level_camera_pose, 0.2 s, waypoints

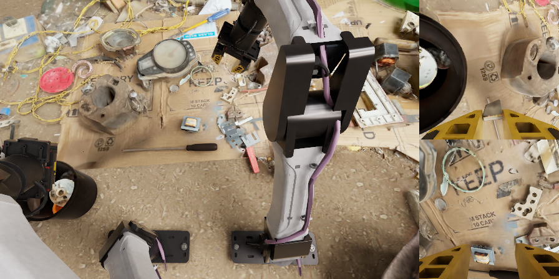R 37 440 406, -32 94 6, 90 33 -29, 38. L -325 393 132, -25 81 53, 18 -50 85, 15. Camera 573, -2 92 39, 100 2 0
R509610352468594506590533471038 L419598283475581553518450585015

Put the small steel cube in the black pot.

R515613355479597511595523479038 L413602275476592532524474594009
